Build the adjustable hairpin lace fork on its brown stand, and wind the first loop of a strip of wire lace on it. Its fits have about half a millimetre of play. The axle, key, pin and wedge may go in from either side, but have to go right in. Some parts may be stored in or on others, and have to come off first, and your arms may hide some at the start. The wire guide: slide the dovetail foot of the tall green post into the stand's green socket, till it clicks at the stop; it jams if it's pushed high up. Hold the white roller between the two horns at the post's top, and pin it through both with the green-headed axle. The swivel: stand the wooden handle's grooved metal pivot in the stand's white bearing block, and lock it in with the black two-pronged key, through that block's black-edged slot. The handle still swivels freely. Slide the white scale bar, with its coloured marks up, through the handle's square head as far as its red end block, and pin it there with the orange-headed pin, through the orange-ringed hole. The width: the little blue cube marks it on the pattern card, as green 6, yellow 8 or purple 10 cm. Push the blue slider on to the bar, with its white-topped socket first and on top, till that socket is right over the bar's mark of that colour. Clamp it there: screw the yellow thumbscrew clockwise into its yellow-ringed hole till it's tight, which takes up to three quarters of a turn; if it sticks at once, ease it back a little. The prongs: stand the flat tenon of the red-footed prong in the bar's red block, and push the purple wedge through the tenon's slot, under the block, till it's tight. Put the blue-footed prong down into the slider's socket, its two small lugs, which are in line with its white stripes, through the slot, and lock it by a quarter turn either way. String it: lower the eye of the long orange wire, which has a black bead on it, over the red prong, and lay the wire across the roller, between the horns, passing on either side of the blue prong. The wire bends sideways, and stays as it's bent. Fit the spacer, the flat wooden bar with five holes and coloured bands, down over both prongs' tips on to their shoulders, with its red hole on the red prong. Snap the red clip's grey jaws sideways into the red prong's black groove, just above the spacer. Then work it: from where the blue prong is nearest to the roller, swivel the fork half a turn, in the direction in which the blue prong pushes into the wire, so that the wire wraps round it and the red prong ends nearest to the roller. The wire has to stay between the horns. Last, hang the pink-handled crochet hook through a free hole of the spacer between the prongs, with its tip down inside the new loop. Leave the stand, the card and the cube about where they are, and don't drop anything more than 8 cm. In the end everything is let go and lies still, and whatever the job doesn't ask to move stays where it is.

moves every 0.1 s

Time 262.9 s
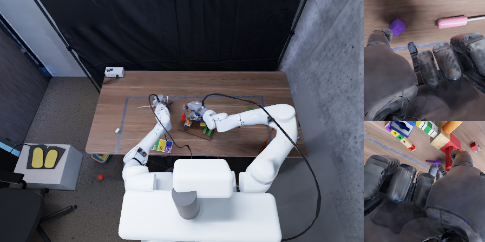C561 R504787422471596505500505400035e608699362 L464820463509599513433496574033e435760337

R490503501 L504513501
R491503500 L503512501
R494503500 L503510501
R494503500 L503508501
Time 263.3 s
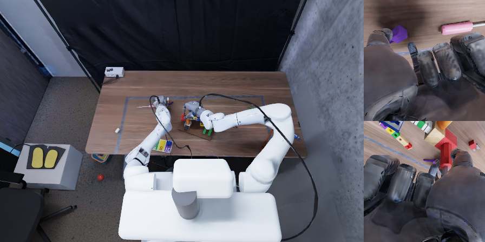C561 R500788422471596505500505400035e605700364 L465824463509599513433496574033e437760337

R495503500 L503507501
R494502499 L503507501
R495502499 L503507501
R497502499500500499464 L502504500500500500468
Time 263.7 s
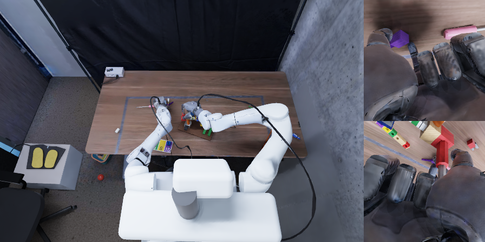C561 R498788422471596505500505400026e603701365 L465827464509599513433496574024e439761337

R500502500500500499464 L502500500500500500468
R501501500500500500486 L502499500500500500488
R501501500499500500486 L502499500500500500488
R501501500499500500486 L502499500500500500488
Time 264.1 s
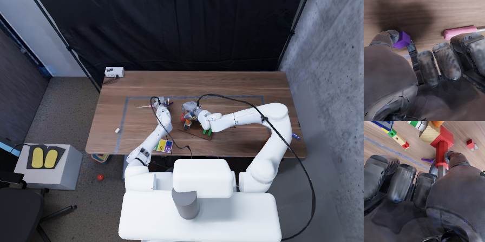C561 R498789422471596505500505400017e603701365 L465827464509599513433496574015e439761337

R502501500 L502499500
R501502500 L502499500
R501502500
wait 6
Le490492508
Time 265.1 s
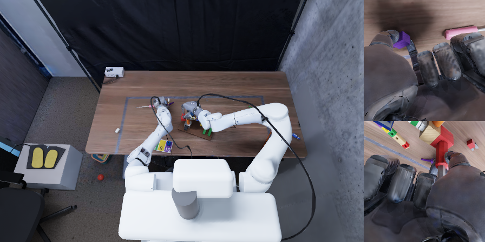C561 R498789422471596505500505400017e603701365 L466827463510599513433497574015e438760337

Le481483516
L495498502e477477520
L493499502
L492498502
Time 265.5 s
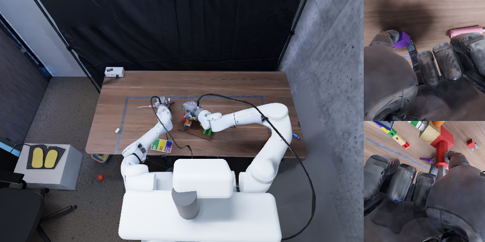C561 R498789422471596505500505400017e603701365 L467827464511599513433498575015e434755342

L493500500
L494502499
L495500500
L497499500
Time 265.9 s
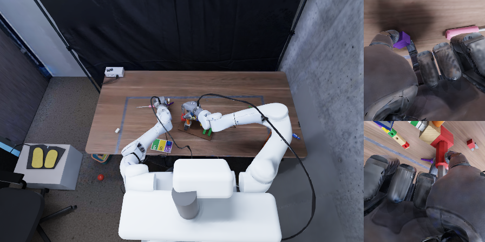C561 R498789422471596505500505400017e603701365 L466827464509599513433496574015e433754342

hold
hold
hold
hold
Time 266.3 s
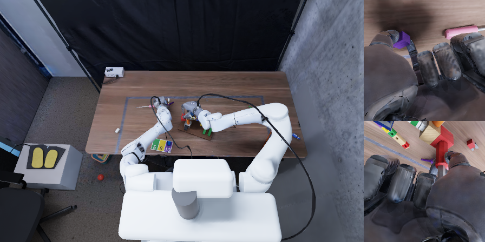C561 R498789422471596505500505400017e603701365 L466827464509599513433496574015e432754343

L498490499499500498490
R500502499 L495479498499499497490
L486473497498497491490
L481475493496496485490
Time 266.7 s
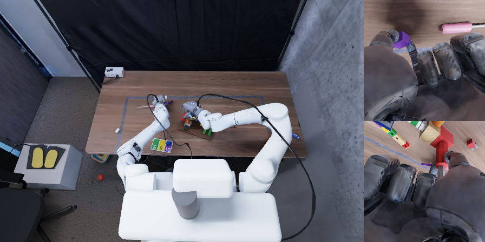C561 R498789422471596505500505400017e603701365 L465821462516598511432503573015e428752342

L476480486494495483490
L477484481494495484490
L482486477494494484490
L486487474494494484490
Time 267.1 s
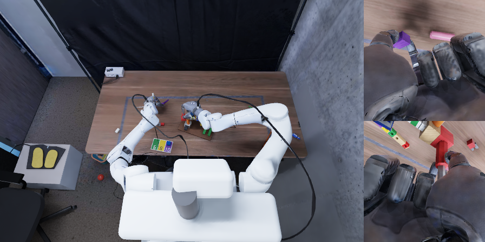C561 R498789422471596505500505400017e603701365 L458812455541591504431528566015e416751334

L490489471494494484490
L493491470494493484490
L497493468494492484490
L501494467494493484490
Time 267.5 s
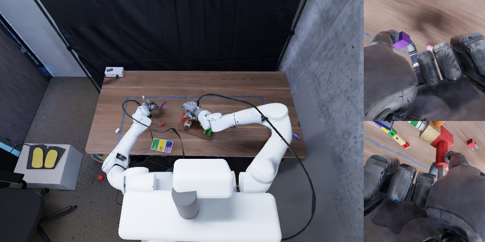C561 R498789422471596505500505400017e603701365 L456806444560580503433548557015e412754325

L506496466494493484490
L510497467494492483490
L514498466494492483490
L515499467493492483490
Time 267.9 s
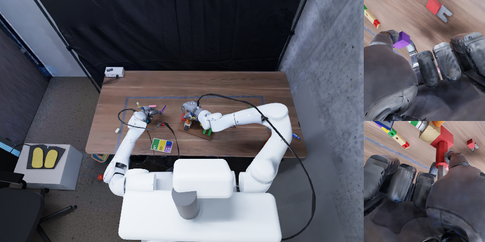C561 R498789422471596505500505400017e603701365 L459803432576565505441566546015e413760315

L518500467493492483490
L520499469494491484490
L523500469493491484490
L525501469493491483490
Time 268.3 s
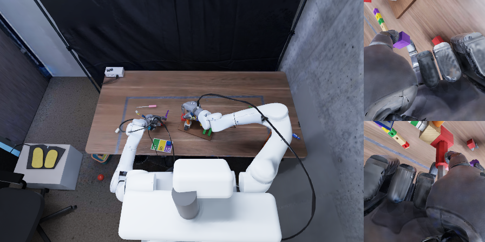C561 R498789422471596505500505400017e603701365 L466802422586550508451580535015e420766307

L523502471493491485490
L520503471492490486490
L521505471491491486490
L524506473491491486490
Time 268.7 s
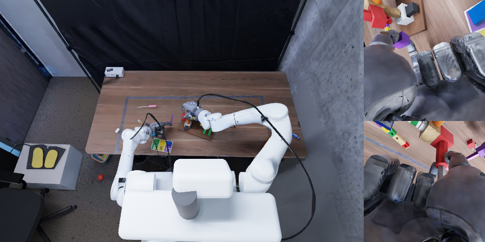C561 R498789422471596505500505400017e603701365 L477802410594530516467592519015e422768298

L527507475492491486490
L529507477492492486490
L522505484494495490490e515506483
L519505489495495492490
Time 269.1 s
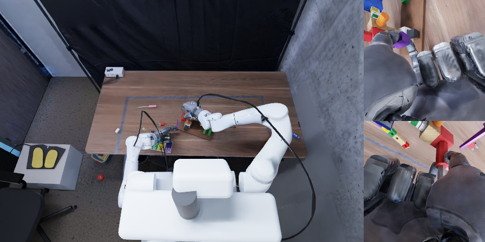C561 R498789422471596505500505400017e603701365 L486804403596517523480598508015e430772291

L516508491495495493490
L520507488494496491490e506502488
L517505491495496493490e497499490
L507507493497498498490
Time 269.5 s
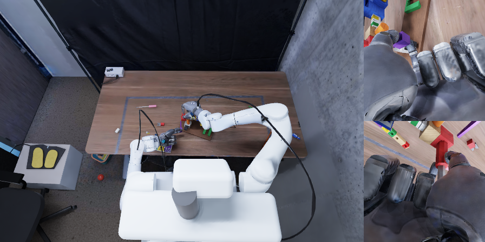C561 R498789422471596505500505400017e603701365 L493805400596510527489599502015e431773288

L505507497497499498490
L507505500497499497490e489496502
L509503502498499497490e485495503
L506505501498499499490
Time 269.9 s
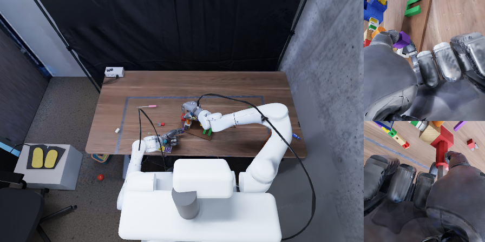C561 R498789422471596505500505400017e603701365 L496806400596507528493600499015e429771288

L504505501
L507503502498499498490e490496503
L507502502498499497490e487495504
L501504500
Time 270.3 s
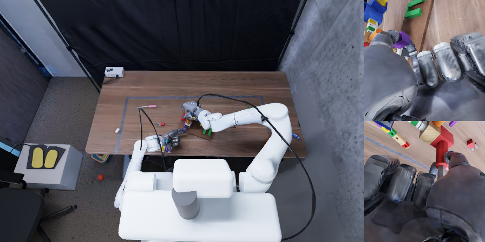C561 R498789422471596505500505400017e603701365 L498807401596506529495600497015e426771290

L499503500
hold
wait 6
L499501502
L499502504
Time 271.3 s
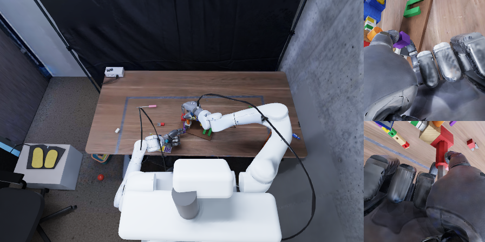C561 R498789422471596505500505400017e603701365 L498807401595506529495600496015e426770290

L499500507
L499499508e490496507
L500498508e489495508
L499501504
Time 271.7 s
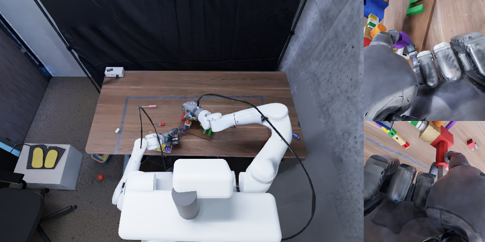C561 R498789422471596505500505400017e603701365 L498807404595506529495600496015e423769293

hold
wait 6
L499499501
L499498501
L499499503
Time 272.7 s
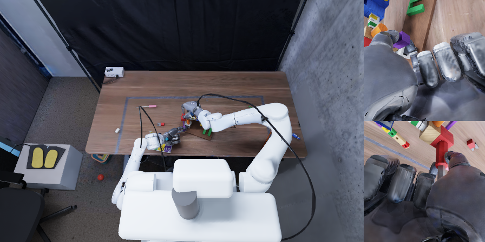C561 R498789422471596505500505400017e603701365 L498807404595506529495600496015e423769294

L499499504
L499499505e494497505
L500499505e493496505
L499500505
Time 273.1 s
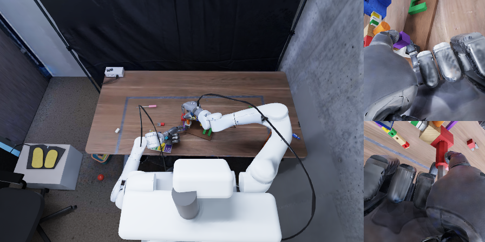C561 R498789422471596505500505400017e603701365 L498807406595506529495600496015e422768296

L499500505
L500499504
L500499502
hold
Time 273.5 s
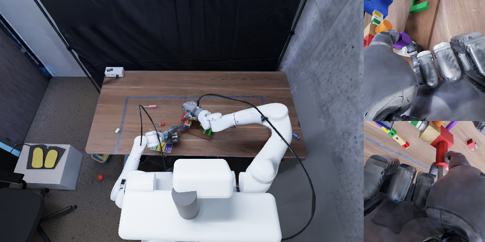C561 R498789422471596505500505400017e603701365 L498807407596506529495600496015e421768297

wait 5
L500500502
L500500504
L500500506
L500499506
L500499506
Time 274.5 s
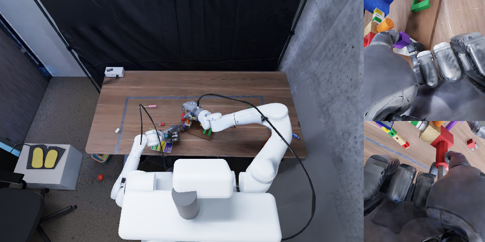C561 R498789422471596505500505400017e603701365 L498807409596506529495600496015e421768299

L500499506
L500499507
L500500507e496497505
L500500506e495497505
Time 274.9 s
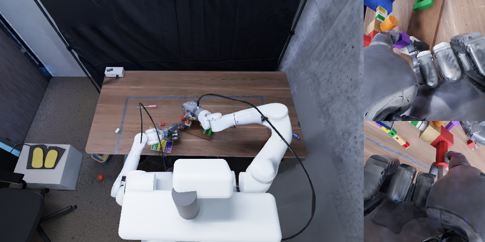C561 R498789422471596505500505400017e603701365 L498806411595506529495600496015e421768301

L499500505501500500490
R500501498 L498500504
R500501498 L498500503
R500501498 L498500503
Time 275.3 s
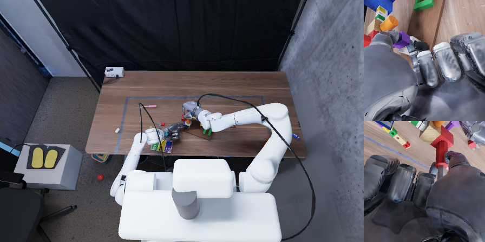C561 R498789423471596505500505400017e603701365 L498807412596505529496600497015e421767302

R499501498 L498500503
R499501498 L498500503
R500501498 L498500503
R500501498 L498500502
R499501498 L498500502
R499502497 L498500504
R499502497 L498500505
R499502497 L498500506
R499502496 L497500507
R499502495 L497499506
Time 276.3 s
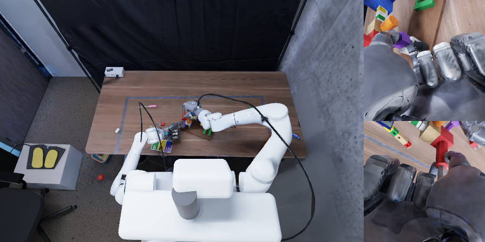C561 R498789423472596506499506400017e603702365 L498807413596505528496600497015e421767303

R498502495 L497499505
R498502494 L496500505
R498502494 L496500505
R498502494 L496500504
R497502494 L496500504
R497502494 L496499504
R497502494 L496499504
R498503493 L496500505
R498503492 L496500505
R497503491 L496500506
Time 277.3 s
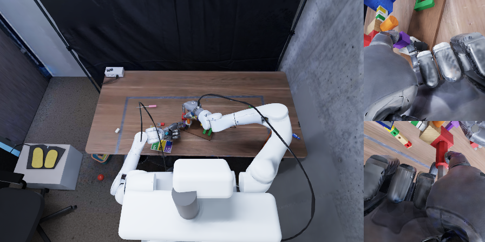C561 R499789423472596506499506400017e603702365 L499807413596505528496600497015e421767303

R497503490 L496500506
R497503490 L496500506
R497503490 L495500506
R496503490 L495500506
R496503491 L495500506
R496503491 L495500506
R496503491 L495500506
R496503491 L495500506
R496503491 L495500506
R497501494498499500520 L496500503501498501519
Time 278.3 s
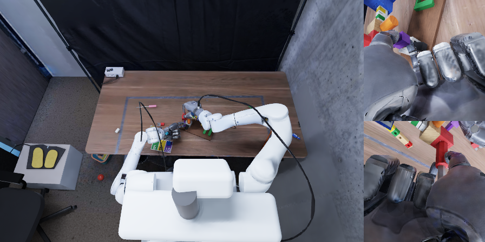C561 R499789423472596507499507400017e604702365 L499807413596505528496600497015e421767303

R499500497498499500520 L497499501501498501519
R511498497498499500520 L487498504501498500514
R522490502501500501509 L482496503
R532487504502501500505 L475491505500502497500
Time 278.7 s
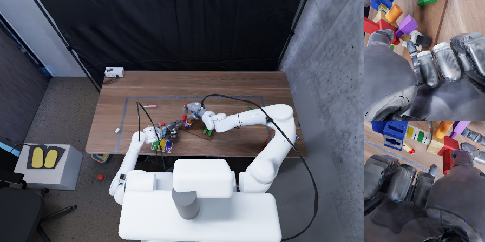C561 R506790421473596503499503400037e608700362 L494805415596504529497600498028e418766303

R532487501501501499500 L476483506500503494500
R532487501501501498500 L476478509500503493500
R532487501500502497500 L477476510500503493500e478482511
R533489500499504496500 L478475510501503493500e476480511
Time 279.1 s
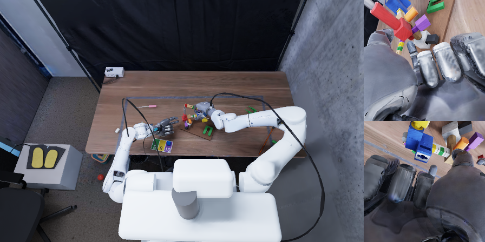C561 R520788420477597502495501400038e617694356 L486796417597493524508600497028e412761306

R533489501500504495500 L478475510501503494500
R533491500500504495500 L479476509501503493500
R534492500500504495500e515494484 L479473510501503492500
R533493500500504495500e514495484 L478474510501503493500e480476513
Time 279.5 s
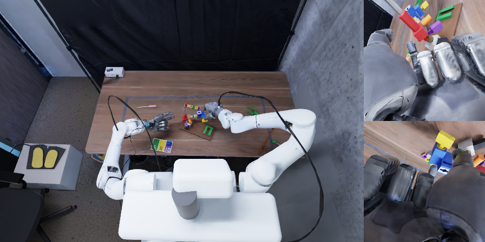C561 R533787418484599501490499401038e622691351 L480788420596483520518598497028e407756310

R533493499500504495500 L478474511501503493500e478473514
R533493500500504495500 L475478511501503494500
R534494500500504495500 L475479511500503494500
R534495500500504495500 L476480512500503493500
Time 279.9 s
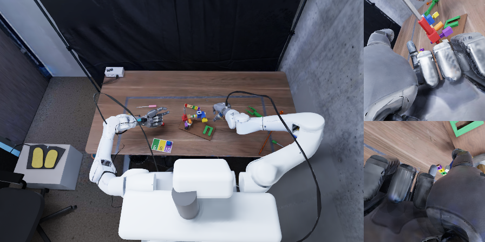C561 R550788416493600498483497402038e628688344 L471778424594471515530595497028e400746317

R534496500499504495500 L475480513501503492500e488474519
R533495500499504495500 L475482513501503492500e488472520
R534495501500505494500 L481491509
R535496501500505494500 L491496506
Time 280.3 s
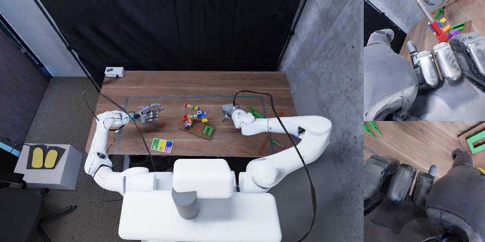C561 R564789414501600495476495403038e631686339 L463773428592463512538593497028e397739322

R534496500500504495500 L500497501
R534497500500504495500 Le494491500
R535497501499504495500 Le493489500
R535497501499504495500 L499501498
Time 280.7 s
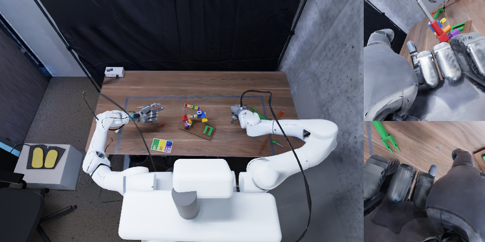C561 R579790412509599491469494405038e633684333 L463773428592463512537593497028e396737323

R535497502500504494500
R535498501500504494500 L501498499
R535498501500504495500
R536498501500505495500
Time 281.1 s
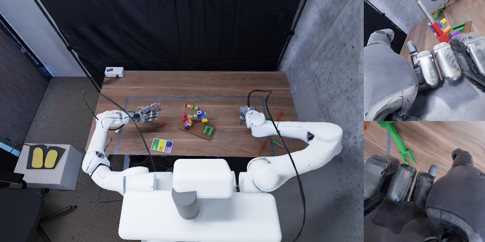C561 R593791411516598488463494407038e635682329 L463772428592463512538593497028e396736323

R535499501499505494500 Le495491501
R535499501499504494500 Le495490501
R535498502500503494500
R536499502500504494500
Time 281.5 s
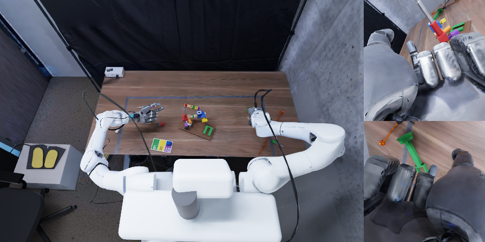C561 R608793409523596483457495410038e635680327 L463772428592463511537593497028e394734323

R535500501500504494500
R535500502499504494500
R535500501499504494500
R535499502500504495500e501500496
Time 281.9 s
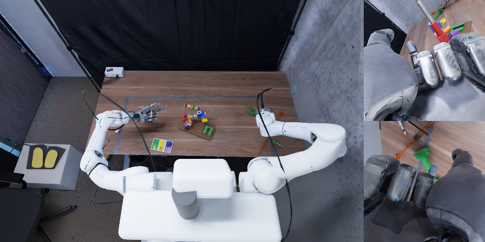C561 R623795407529593478450496413038e635679327 L463772428592463512538593497028e394734323

R535500502500504495500 Le497493501
R535501502499504494500 Le497493501
R534501502499503494500
R534502501499503494500
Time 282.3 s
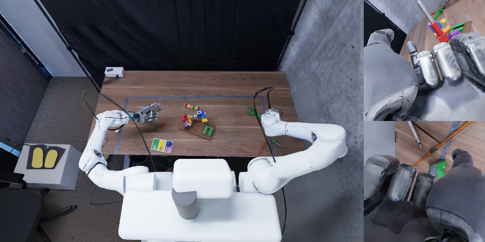C561 R637797405535590474445497417038e635680327 L463772428592463512538593497028e394733323

R535503500499504494500
R535503501499504494500
R535504501499504494500e501509500
R534504501499503494500e502511500
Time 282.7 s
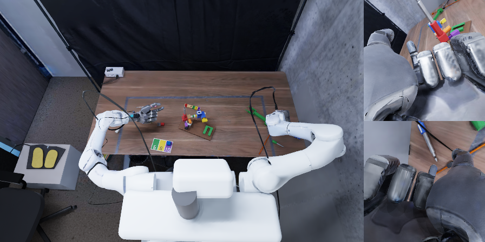C561 R652799403541585468439500421038e635682328 L463772428592463512538593497028e393733323

R533506501499504495500
R533506502499504495500
R534505502499504494500
R533505502499503494500
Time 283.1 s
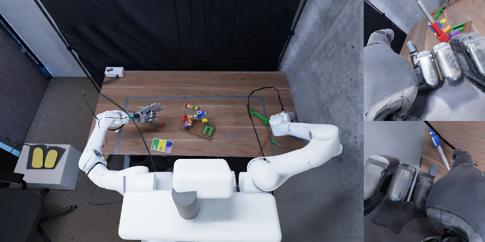C561 R666803401545581463434502425038e635686330 L463772428592463512538593497028e393732323

R533508503499503495500e500516504
R530509503499503495500e500519503 Le498495501
R526509502500504496500 Le498494501
R519506503500502497500
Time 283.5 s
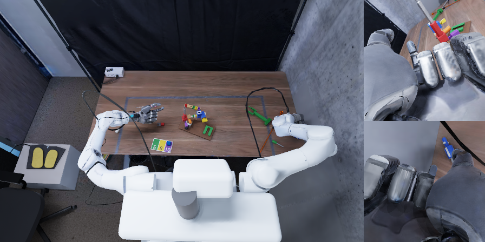C561 R678807400548577458430504428038e635691331 L463772427592463512538593497028e393731323

R512507505500501498500
R507508507
R504508507501499499500
R504506506e500511500
